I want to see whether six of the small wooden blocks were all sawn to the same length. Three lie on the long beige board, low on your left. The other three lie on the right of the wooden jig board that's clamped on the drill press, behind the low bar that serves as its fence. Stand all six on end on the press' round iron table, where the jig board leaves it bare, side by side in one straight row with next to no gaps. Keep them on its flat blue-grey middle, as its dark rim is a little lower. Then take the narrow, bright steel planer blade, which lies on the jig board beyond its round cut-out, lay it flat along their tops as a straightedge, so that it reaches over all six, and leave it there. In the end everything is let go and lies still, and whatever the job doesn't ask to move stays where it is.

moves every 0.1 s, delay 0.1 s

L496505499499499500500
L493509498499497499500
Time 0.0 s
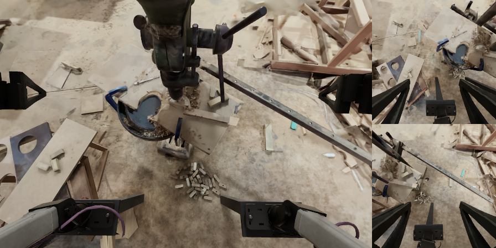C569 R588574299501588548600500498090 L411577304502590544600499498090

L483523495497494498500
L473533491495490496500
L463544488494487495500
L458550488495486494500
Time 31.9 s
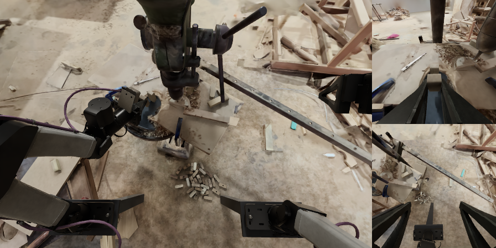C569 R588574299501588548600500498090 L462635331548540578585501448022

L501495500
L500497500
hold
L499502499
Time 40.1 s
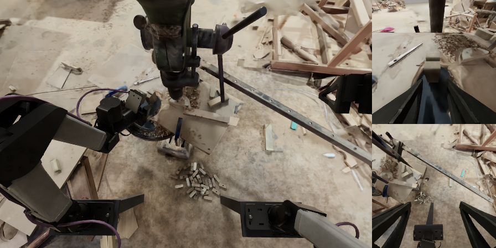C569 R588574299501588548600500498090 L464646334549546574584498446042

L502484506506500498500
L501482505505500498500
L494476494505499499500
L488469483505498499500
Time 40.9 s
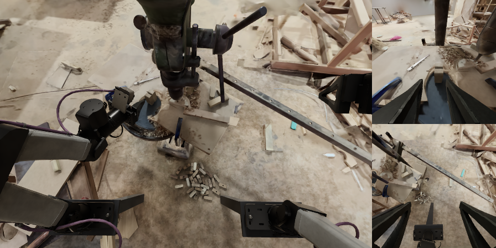C569 R588574299501588548600500498090 L456631330545538581587500451042

L439526477473493501500
L442533473470494500500
L445530472470495499500
L447525473471496499500
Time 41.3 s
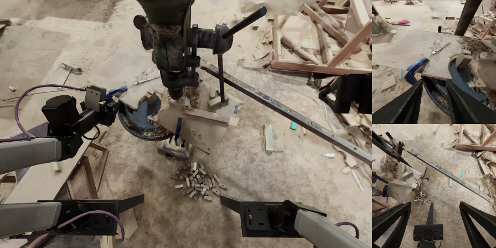C569 R588574299501588548600500498090 L432634328532554578594493466042

L446524472470496498500
L445524470470495497500
L442529465468494496500
L442537460464493495500
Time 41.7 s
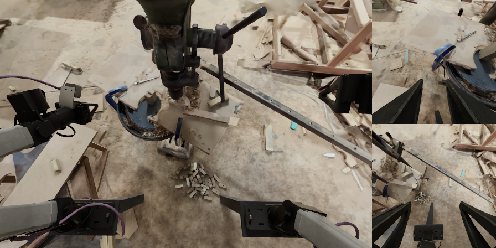C569 R588574299501588548600500498090 L409637326522570568597488481042

L443545454462492494500
L444546451461492494500
L446549447462491495500
L448551445462490495500
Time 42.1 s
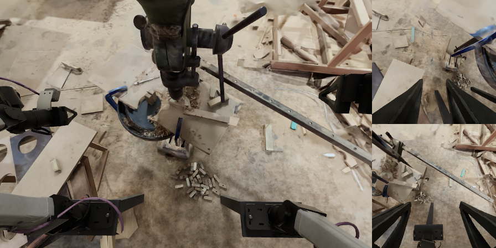C569 R588574299501588548600500498090 L385647320515587547599483499042

L453555441462489495500
L456556440462489495500
L459557439463488495500
L461556439464488494500
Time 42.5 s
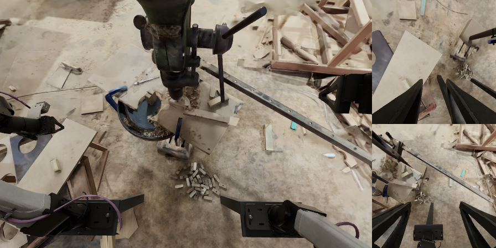C569 R588574299501588548600500498090 L366662311511597524598485516042

L463554439465488494500
L465552440465487494500
L472545443467488494500
L479539446469488493500
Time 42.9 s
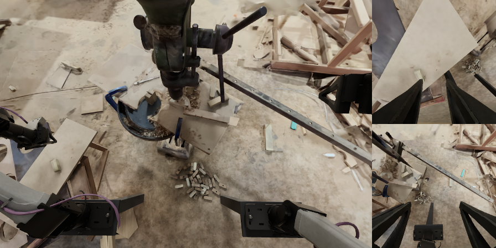C569 R588574299501588548600500498090 L345683298508600495594494534042

L490529451473490492500
L497522455476491492500
L506513461480493491500
L512508466483494491500
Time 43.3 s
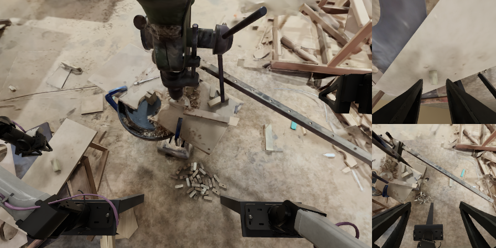C569 R588574299501588548600500498090 L334694291508597478590503543042

L517503471486496491500
L520501475488497491500
L520501477490497491500
L520501479491497491500
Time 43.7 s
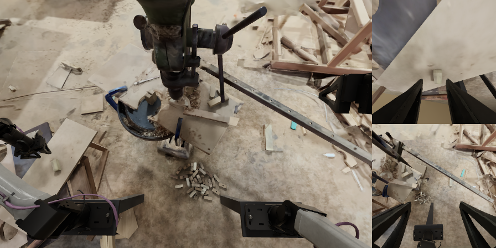C569 R588574299501588548600500498090 L333695288508596473589505544042

L520502480491497491500
L520502479492498491500
L518501481493498491500
L515499485494499493500
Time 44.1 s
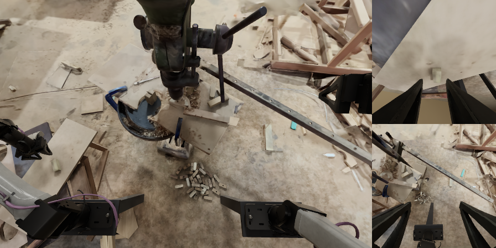C569 R588574299501588548600500498090 L334695287511595470589504545042

L512498489495499495500
L508499494497500497500
L505499498
L503500500
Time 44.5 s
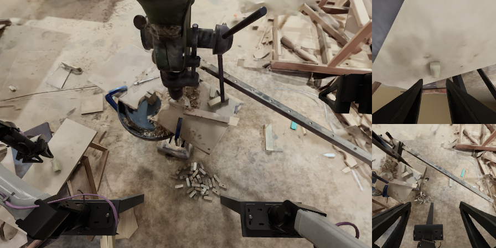C569 R588574299501588548600500498090 L337695283515593466588502547042

hold
hold
hold
hold
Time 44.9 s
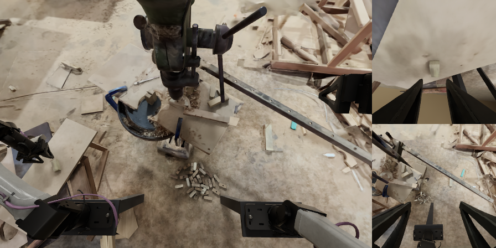C569 R588574299501588548600500498090 L337695283516592465588502547042

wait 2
L499505499500498500500
L500510497500497499500
L500516496500497498500
L499518497500497499500
L497513498501497499500
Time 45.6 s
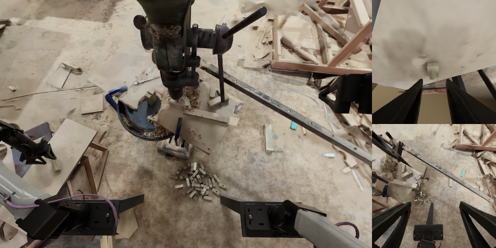C569 R588574299501588548600500498090 L339699282518591464588501547042

L496510499501497500500
L494508501502497500500
L495509501
L497509501
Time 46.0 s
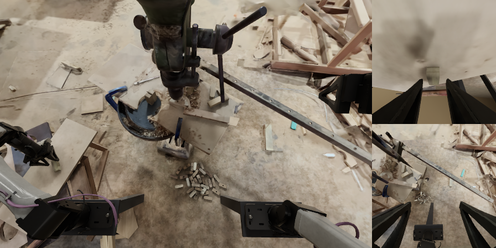C569 R588574299501588548600500498090 L339702280520591463587501548042

L497506501
L496507502501498500500
L495507503
L495506502
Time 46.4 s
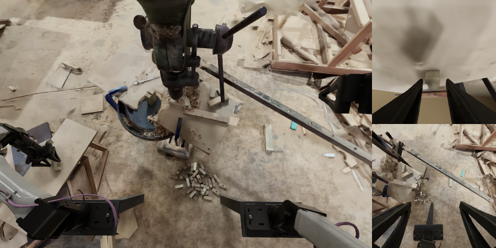C569 R588574299501588548600500498090 L339705280521590463587500549042

L498503501
L497501501
L496500502
L496500502
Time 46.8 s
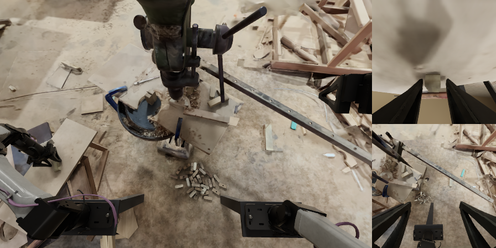C569 R588574299501588548600500498090 L340706280521590462587500549042

L496500502
L497500501
hold
hold
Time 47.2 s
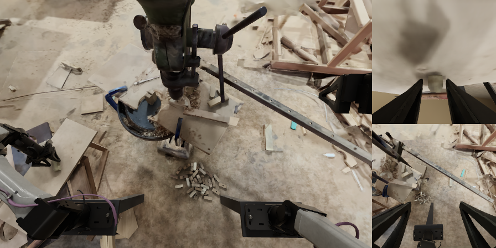C569 R588574299501588548600500498090 L338706280520591463587501550042

hold
hold
hold
hold
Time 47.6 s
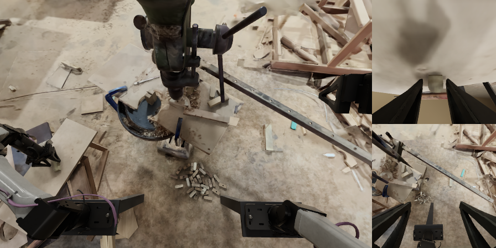C569 R588574299501588548600500498090 L338706280521591464587500550042

hold
L500500500500500500471
L500500500500500500471
L500500500500500500484
L500500500500500500492
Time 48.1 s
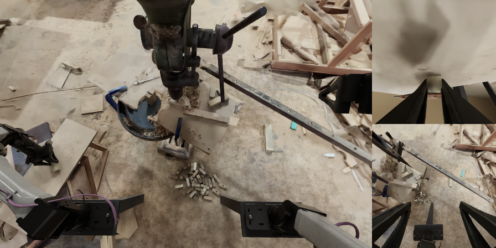C569 R588574299501588548600500498090 L338706280521591464586500550023

L500500500500500500492
L500500500500500500492
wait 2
R499501501 L497496502501500501490
R499502501 L493491505502500503490
R497505503500498500500 L488477510503500505490
R495509505499497500500 L482464514505501507490
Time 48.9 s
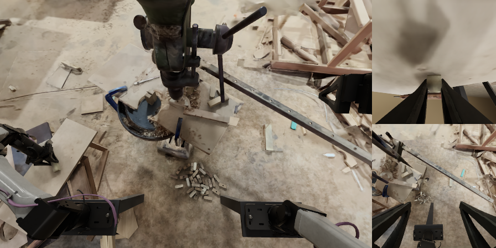C569 R588574299501588548600500498090 L339706280521591464586500550023

R492514509499495499500 L481447519507501509490
R489516512499494499500 L479433523509502511490
R487520515499493499500 L494428531514505510490
R486523517499492498500 L511431535518508509490
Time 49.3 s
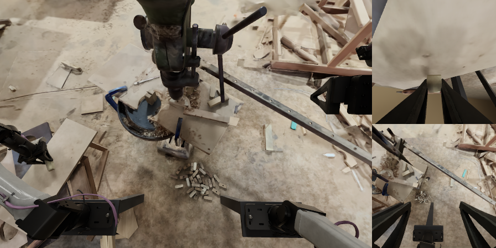C569 R585578301499588547600500502090 L337695281518592466586501551022

R484528521499490498500 L532435542523512506490
R482530523499489498500 L541438549527515505490
R481531525499488497500 L542438553530515505490
R481531526499488497500 L541436555532515505490
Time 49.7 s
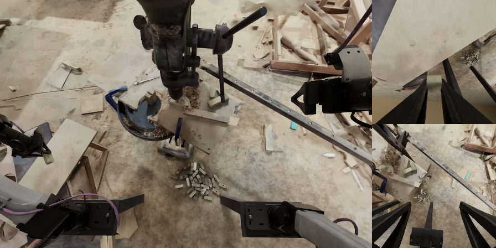C569 R580586306495590544599499512090 L351676288515597480590495543022

R480531526500488497500 L543436554533515504490
R481532526500488497500 L546436553533516504490
R480533525500488497500 L552437551533516503490
R480533526500487498500 L556438548533516502490
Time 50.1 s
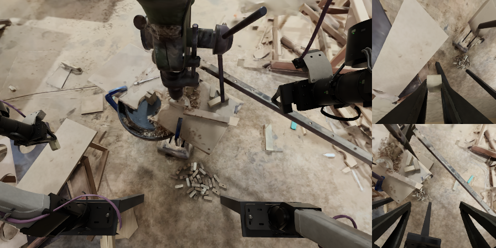C569 R574595311492591541597498522090 L365660299513599501594487530022

R480533525499487498492 L561441544533516502490
R479534524499487498492 L565443540533516501490
R478534523499487498491 L569447535533515501490
R478535522499487498495 L572449532534514500490
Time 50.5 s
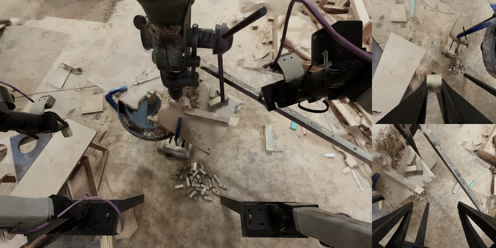C569 R568607319489592537594497535081 L389642309516595527598481507022

R478535522499487498491 L575453528534513500490
R478535522499486498493 L576454526535513500490
R478535520499486499491 L577455524535512499490
R479533519499487499494 L577455524536511499490
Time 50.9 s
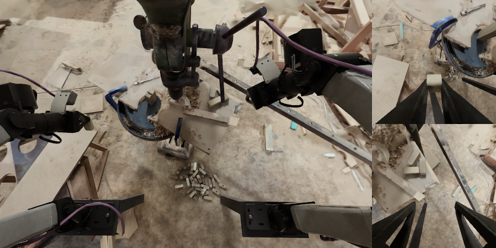C569 R562616325488593534589495545072 L412634311523587543597481488022

R479529518499488500492 L574458526536510498490
R479526518499488500494 L570460527536509498490
R479522518500489500493 L558466531535507498490
R480518519501489501495 L551469533535505497490
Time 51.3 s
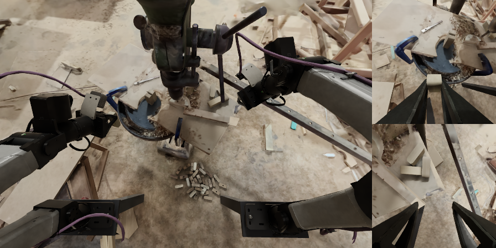C569 R557628330487595528583495555061 L441629311535573558592484465022

R482515517501490501494 L539475537533504497490
R483514515501491501500 L532481538531503496490
R484513513500492501500 L524485539530503496490
R485512511500492502500 L520486539530504495490
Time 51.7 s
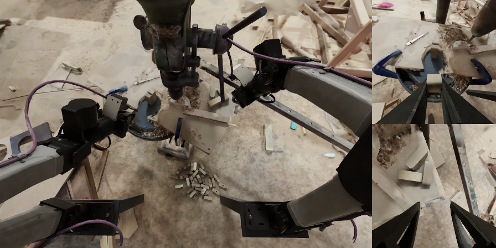C569 R554634334486595527579494561055 L454633316540563566589490455022

R486510510500493502500 L518486538530505495490
R488508508500494502500 L517484537530506495490
R489506506500495502500 L515476532529506496490
R490504505500496502500 L514469527526505496490
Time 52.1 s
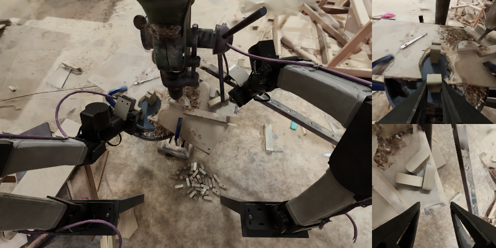C569 R552637336485595526576494565055 L457642323543555572588493452022

R491503503499496502500 L511470518520504498490
R492503503499497502500 L509470514517503498490
R492503502499497502500 L508470512515503498490
R492503500499497502500 L507471512515503498490
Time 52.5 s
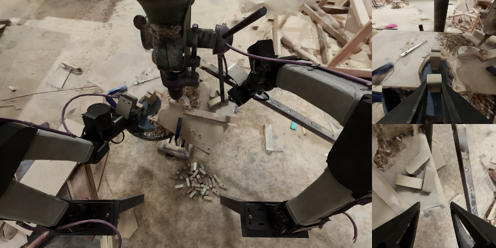C569 R551637337484595527575494565055 L458641326545549575587496451022

R492503500499497502500 L507472511514503499490
R493503500 L507473510513503499490
R496502500 L506475509512502499490
L505478508510502498490
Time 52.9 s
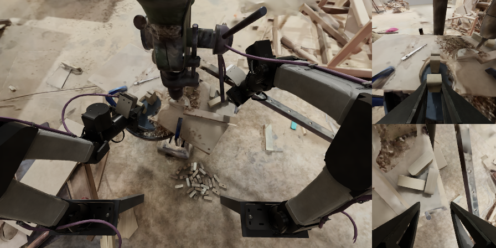C569 R550638337482595526574496567055 L459639327546545576586498449022

L505482506508501498490
L503486504505501498490
L502491502503500499490
L500495501
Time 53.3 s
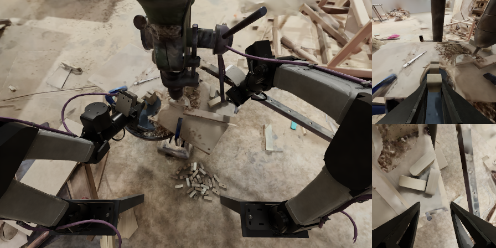C569 R549638337482595525574496568055 L460635328548540579585501448022

L500497501
hold
hold
hold
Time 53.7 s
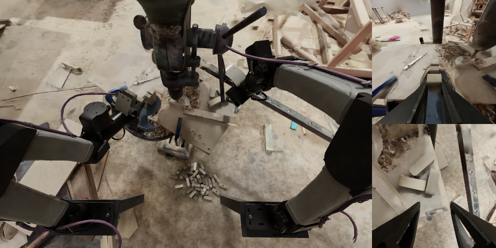C569 R549638337482595525574496568055 L460634329548538579585501448022

hold
L499502500
L499502500
R500502500499501499500 L500504502500500500490
R499504500 L502507505500501499490
R498509501497502499500 L504510507
R497514499496502499500 L505515508500502499490
R497516499495502498500 L504517505
R497516498495502498500 L504515503499503499490
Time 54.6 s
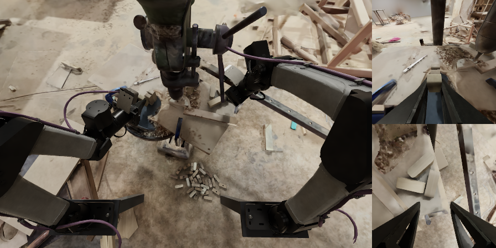C569 R549639338482595525574497568055 L461634331548536580585502448022

R498513499496502498500 L504513502498502500490
R499512499496502498500 L503512502
R500512498496502498500 L502514501497502500490
R500511499496501498500 L502518499496502500490
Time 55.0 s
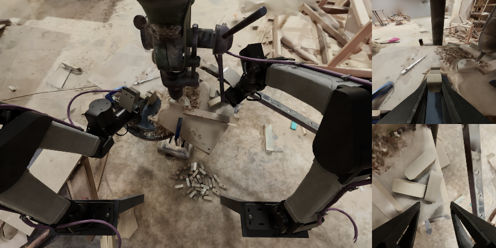C569 R548644338482596522573499568055 L462636333549536579585501447022

R500510498497501498500 L502519498496502501490
R500509499497501498500 L501518497496501501490
R500507498497501498500 L501516497497501501490
R500507498497501498500 L500516497497501501490
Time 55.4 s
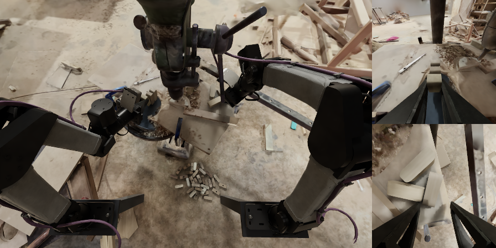C569 R547646340482596520573499568055 L463638334549537579585501447022

R501506497498501498500 L500515497497501500490
R501505496498501498500 L500513497
R501504495 L500511497
R501504495498501498500 L500510498
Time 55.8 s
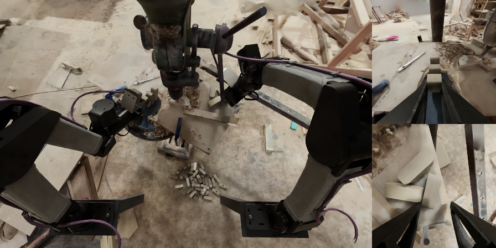C569 R547647340482596520573500568055 L463640334549538578584500446022

R501504495498501498500 L500510497
R501504495498501498500 L500509497
R501504495 L500505498
R502504496 L500502499
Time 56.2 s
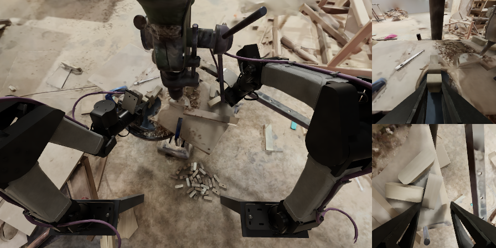C569 R547647340483597520573499568055 L463642333550539577584500446022

R502504497
R501503497
R501502497
R500501498
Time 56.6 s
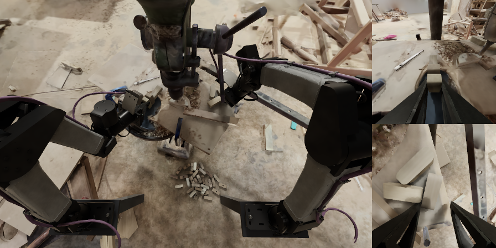C569 R547647340484597520574499567055 L463642333550539577584500445022

R500501498
R500501498
R500501498
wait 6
L500501500
L501501501
L501501503
L502500504
L502500505
